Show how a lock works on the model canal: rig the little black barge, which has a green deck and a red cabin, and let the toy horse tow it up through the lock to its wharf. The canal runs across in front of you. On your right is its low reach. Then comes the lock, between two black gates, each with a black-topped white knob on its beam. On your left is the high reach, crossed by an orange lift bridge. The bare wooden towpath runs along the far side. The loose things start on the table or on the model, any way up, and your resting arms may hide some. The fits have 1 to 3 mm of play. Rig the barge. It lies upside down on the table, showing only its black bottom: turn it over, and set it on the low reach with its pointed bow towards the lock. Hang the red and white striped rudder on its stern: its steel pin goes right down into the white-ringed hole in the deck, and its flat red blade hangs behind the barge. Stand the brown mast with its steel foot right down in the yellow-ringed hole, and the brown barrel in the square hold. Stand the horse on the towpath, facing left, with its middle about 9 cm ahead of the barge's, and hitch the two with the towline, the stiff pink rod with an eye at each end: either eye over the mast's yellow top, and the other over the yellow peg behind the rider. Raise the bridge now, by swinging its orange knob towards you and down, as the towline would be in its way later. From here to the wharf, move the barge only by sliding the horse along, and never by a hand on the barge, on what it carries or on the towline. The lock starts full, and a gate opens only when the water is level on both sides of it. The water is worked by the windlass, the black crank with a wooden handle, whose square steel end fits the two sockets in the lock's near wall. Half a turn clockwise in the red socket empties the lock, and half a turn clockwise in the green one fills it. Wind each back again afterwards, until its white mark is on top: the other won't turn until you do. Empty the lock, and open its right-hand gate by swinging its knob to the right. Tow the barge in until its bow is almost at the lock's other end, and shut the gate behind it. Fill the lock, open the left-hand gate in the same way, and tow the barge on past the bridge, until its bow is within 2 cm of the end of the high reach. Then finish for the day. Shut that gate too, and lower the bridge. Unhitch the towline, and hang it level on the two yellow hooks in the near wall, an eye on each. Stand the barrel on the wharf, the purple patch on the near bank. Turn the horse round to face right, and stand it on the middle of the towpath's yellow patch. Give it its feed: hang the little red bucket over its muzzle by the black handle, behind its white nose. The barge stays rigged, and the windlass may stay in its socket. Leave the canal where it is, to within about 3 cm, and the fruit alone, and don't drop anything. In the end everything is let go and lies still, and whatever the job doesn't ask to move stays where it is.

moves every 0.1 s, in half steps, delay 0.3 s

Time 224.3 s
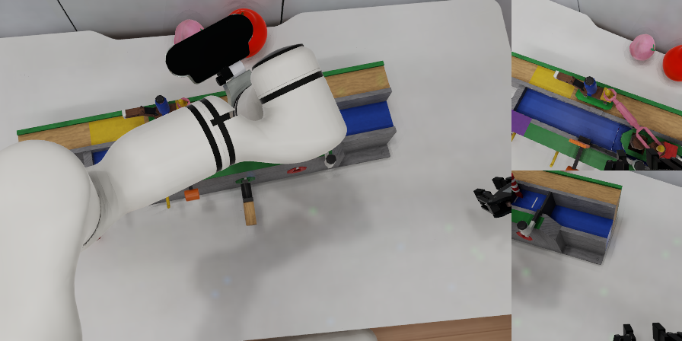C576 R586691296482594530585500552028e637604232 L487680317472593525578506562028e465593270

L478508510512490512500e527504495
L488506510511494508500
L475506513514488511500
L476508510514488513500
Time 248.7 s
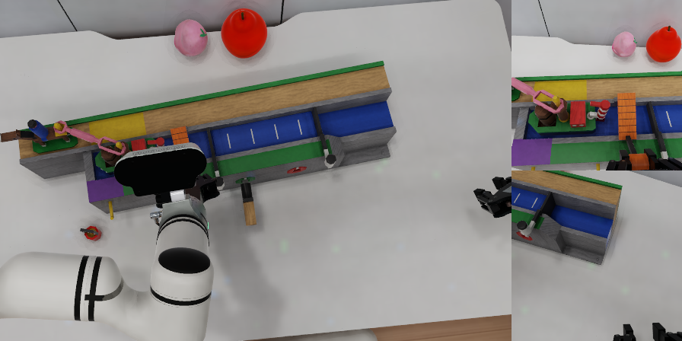C576 R586691296482594530585500552028e637604232 L474695301489585552598500521022e431614259

L494490521
L496492520
L496494520
L497496516
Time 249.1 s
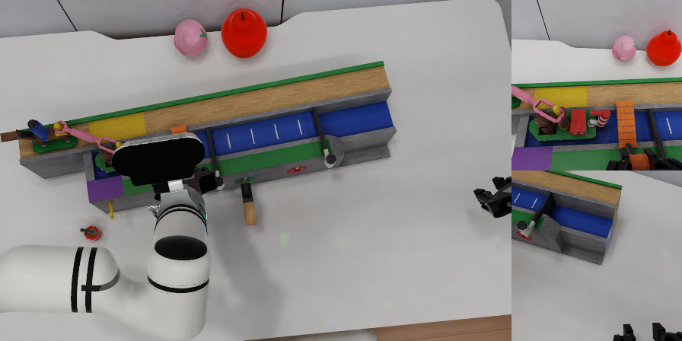C576 R586691296482594530585500552028e637604232 L473694304489585552598500520022e431613259

L499498506
hold
hold
hold
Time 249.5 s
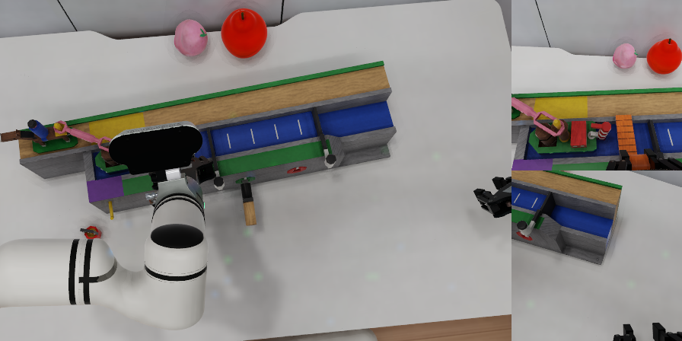C576 R586691296482594530585500552028e637604232 L473692307489584553598500521022e431611260

L500500502
L499500504
L499500506
L499500506
L500500502500500500513
L500500502502500500513
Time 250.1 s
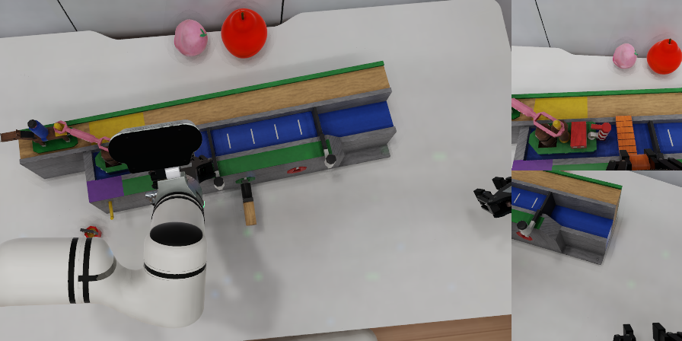C576 R586691296482594530585500552028e637604232 L473692307489584553598500521022e431611260

L498498502502500500509
hold
L495498503
L497498504
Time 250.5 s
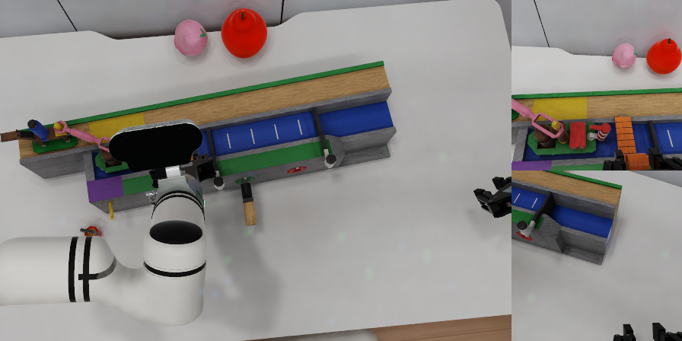C576 R586691296482594530585500552028e637604232 L473693307489584553598500520034e431611260

hold
L500484492
L503470482
L502466480500498498500
L497466483502496498500
L486468489503492493500
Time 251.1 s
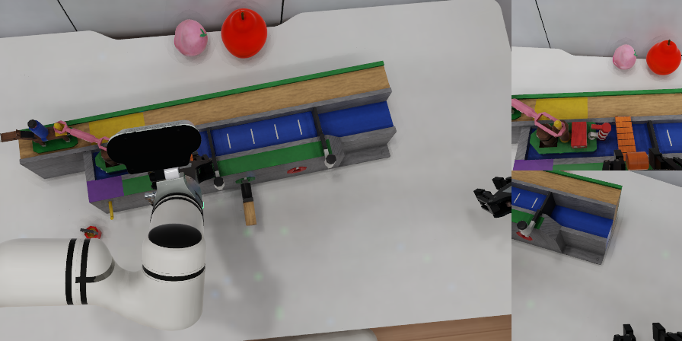C576 R586691296482594530585500552028e637604232 L473691306489584553598500521034e430610260

L481470494505488487500
L461480501507480483500
L456486506508476477500
L451494511509474475486
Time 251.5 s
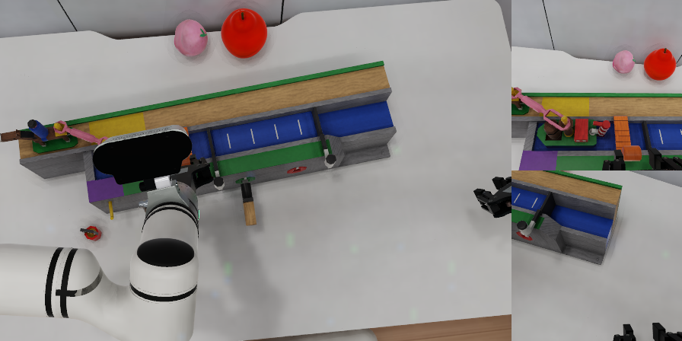C576 R586691296482594530585500552028e637604232 L472683303491583555596493526034e426608258

L447500512509474475486
L447504508507474475491
L446506506507474473500e447496435
L447510502507474473500
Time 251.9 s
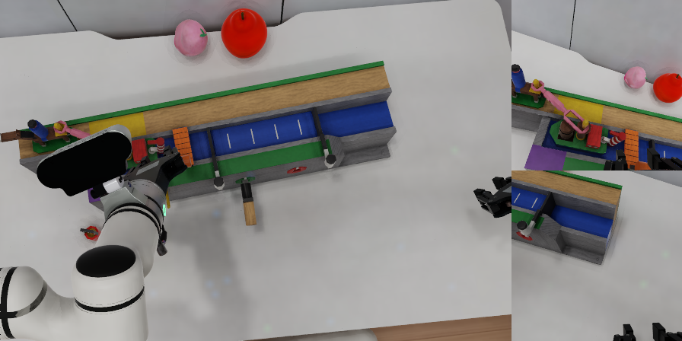C576 R586691296482594530585500552028e637604232 L464681305495581559589476539026e417608250

L445510500505474474500
L448510496505474473500
L448512494505474473500
L448516494503476472500
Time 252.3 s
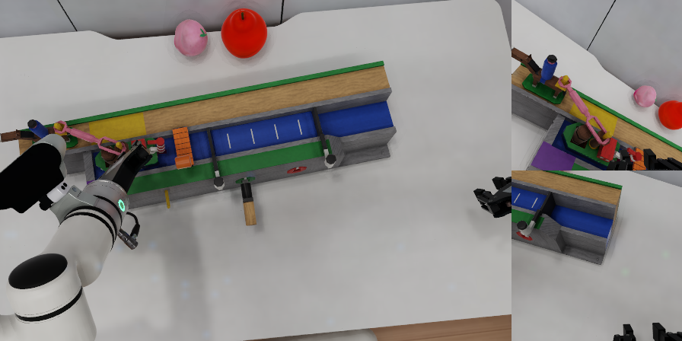C576 R586691296482594530585500552028e637604232 L454682307501577563571455554021e405608234

L450514496503476472500
L452514497503478474500
L460512498502482478500
L468510498501486482500
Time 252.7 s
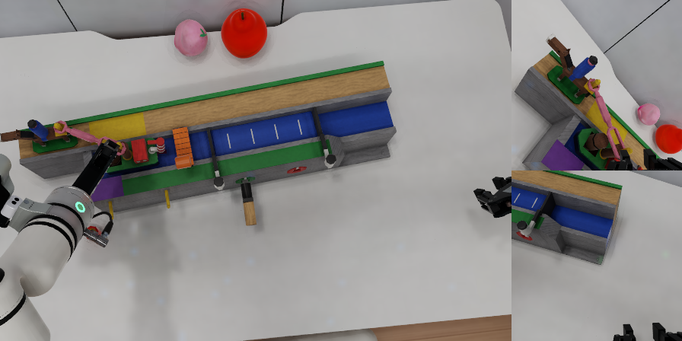C576 R586691296482594530585500552028e637604232 L446683308505574567552441562021e400609222

L484506499500492490500
L486506497500492490500
L487502502502492488500e500508478
L482506499500492490500
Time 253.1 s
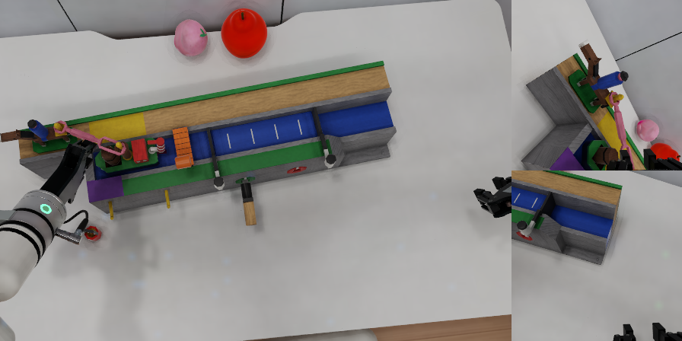C576 R586691296482594530585500552028e637604232 L439685308508572569536434566021e399609212

L488506498500494490500
L487502502500494490500
L484502501500492490500
L489500502501494494500
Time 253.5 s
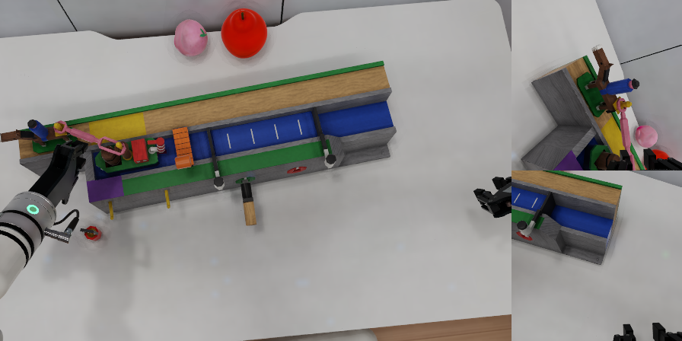C576 R586691296482594530585500552028e637604232 L436685308510571570527430567021e398609209

L496502499
hold
hold
hold
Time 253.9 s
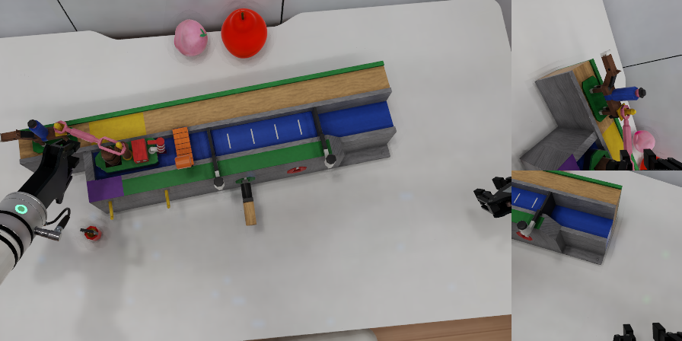C576 R586691296482594530585500552028e637604232 L434685308510570571521429567021e398609208

L503514515
L505526525500502500500
L510520524
L510514522
L508514520
L509512518
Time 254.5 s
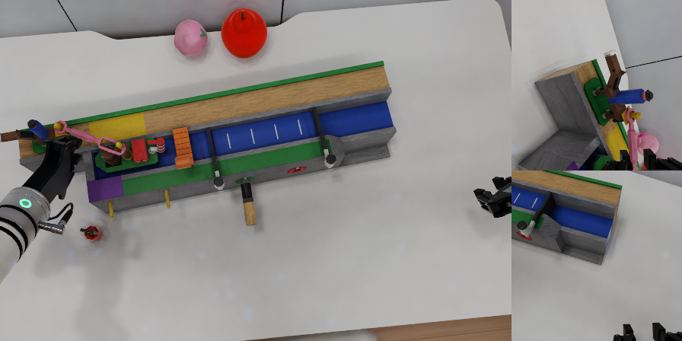C576 R586691296482594530585500552028e637604232 L433689311510570570521429568021e399611210

L508510514
L506508509500502502500
L506508509
L506508511
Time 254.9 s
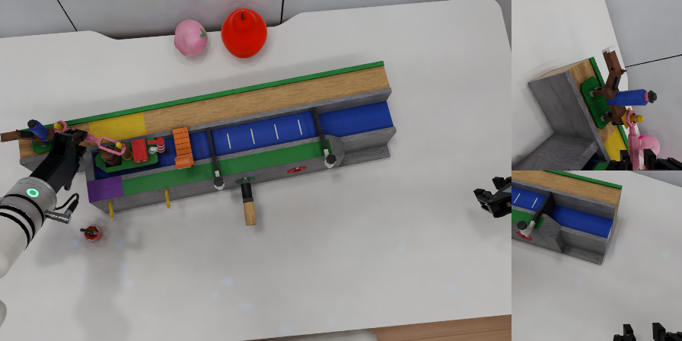C576 R586691296482594530585500552028e637604232 L434692315510570571521429567021e400614213

L504510511
L506506509
L505502505500500498479
L504500503500500500479
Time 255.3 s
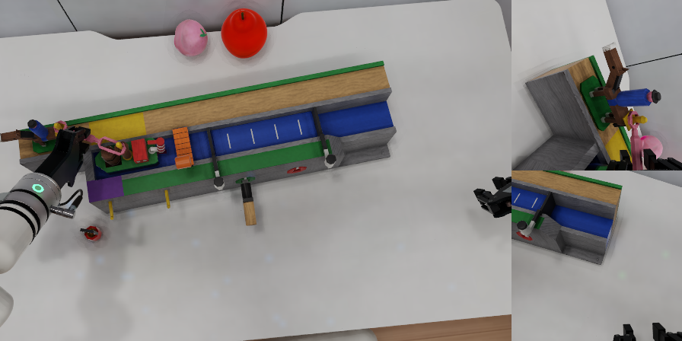C576 R586691296482594530585500552028e637604232 L434694316510571570522430567021e401615215

L502500500500500500490
L502500500500500500491
L502500498500500500491
L502500500
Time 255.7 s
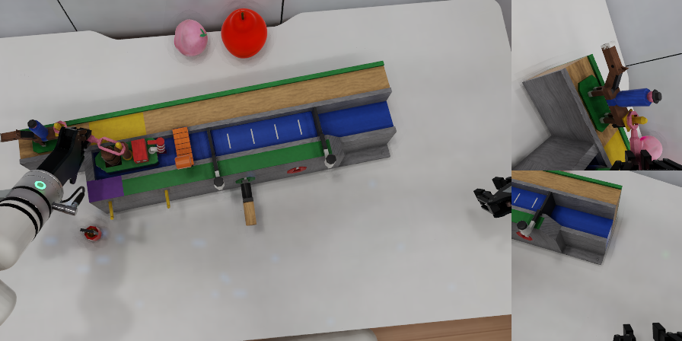C576 R586691296482594530585500552028e637604232 L435694317510570570522429567010e401616216

hold
hold
hold
L500498500500498500491
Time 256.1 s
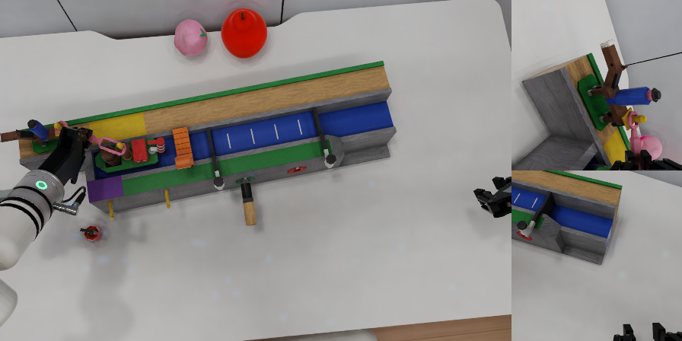C576 R586691296482594530585500552028e637604232 L435694317510570570522429567010e402616216

L502494498500494500491
L504490499500494500491
L502490498
L500490500500498500491
L500488502
L500486502
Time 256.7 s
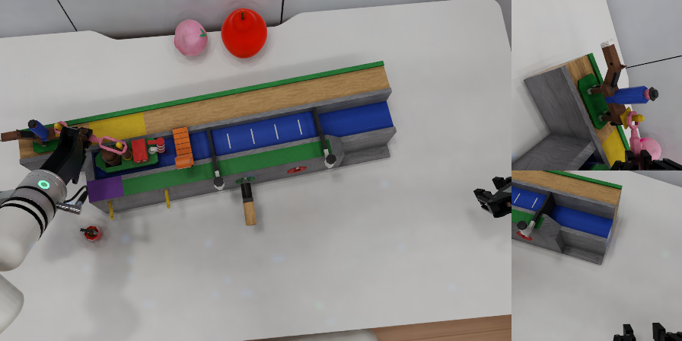C576 R586691296482594530585500552028e637604232 L435693317508571570520430568010e402617216

L500484502
L500482502
L500482502
L500478502
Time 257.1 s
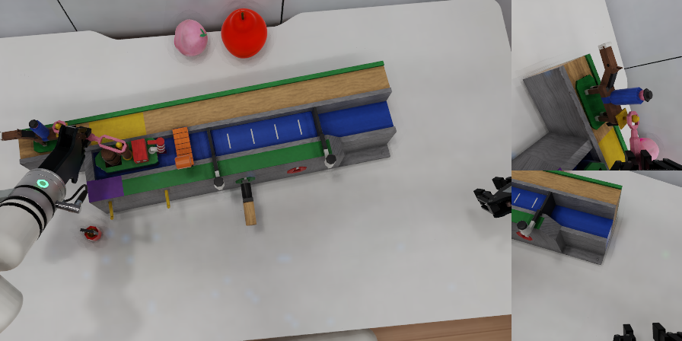C576 R586691296482594530585500552028e637604232 L435691317507571570520430568010e402616216

L498478500
L504480489501502504491
L510484478500504508491
L518494459502510513491
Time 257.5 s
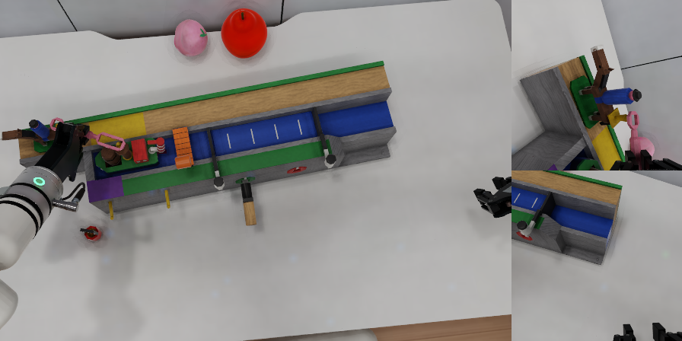C576 R586691296482594530585500552028e637604232 L436687317507571570520430568010e401614215

L520500447503514517491
L525510436501514516491
L529512436501514516491e517542444
L522510449501510515491e520544449
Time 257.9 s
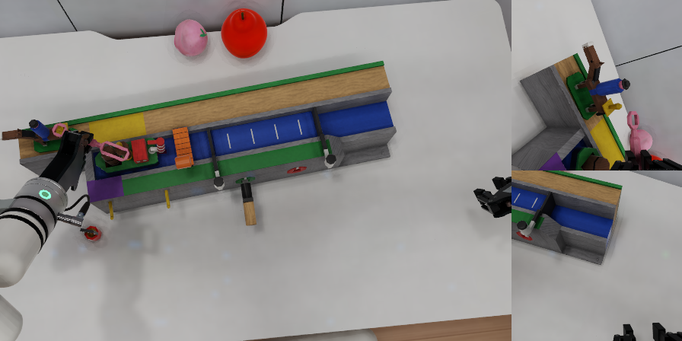C576 R586691296482594530585500552028e637604232 L439685311506570571528430566010e401614212

L524512448500508512491
L528512440501514516491
L524508452502512513491e546554421
L509506473502530531491
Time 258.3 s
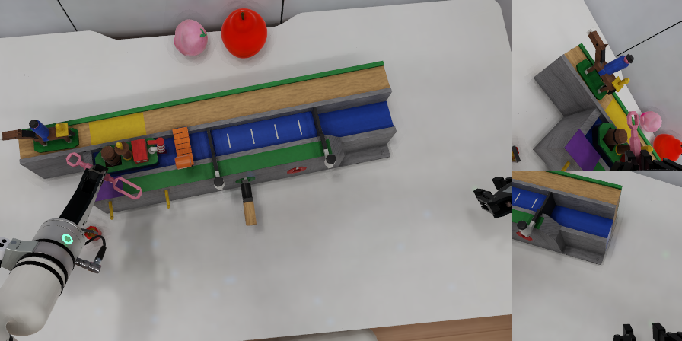C576 R586691296482594530585500552028e637604232 L444687300505570571543434562010e403621203

L504504491502552553491
L500498502504562562491
L497496504506564564491e503502494
L496496501506564566491e506504491
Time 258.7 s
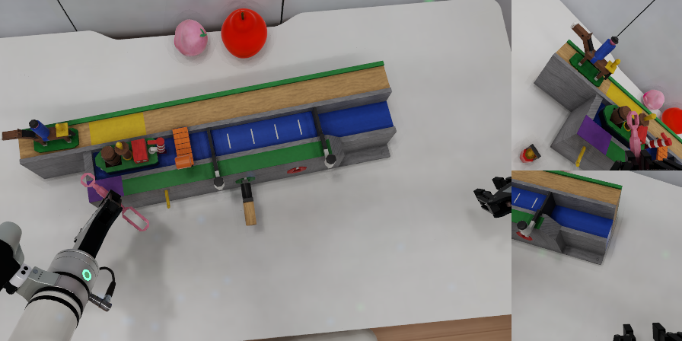C576 R586691296482594530585500552028e637604232 L448689292505570571575450544010e409627193

L501502496504560562491
L502500500504562564491
L499496504506564564491
L497496504506564564491e496496501
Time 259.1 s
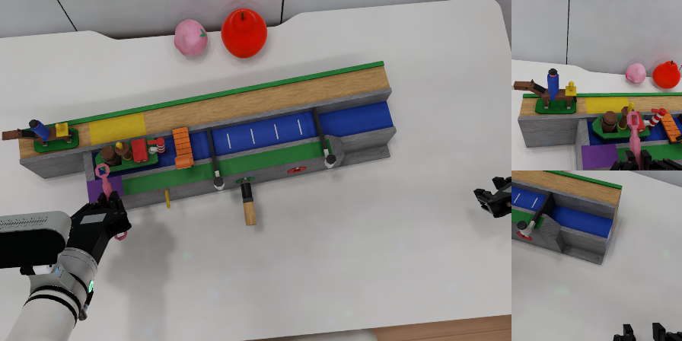C576 R586691296482594530585500552028e637604232 L448689292505570571600495498010e408626193

L496498501506564566491e498498502
L498500500504562564491
L500500500504562564491
L507520493505544548491e551554457
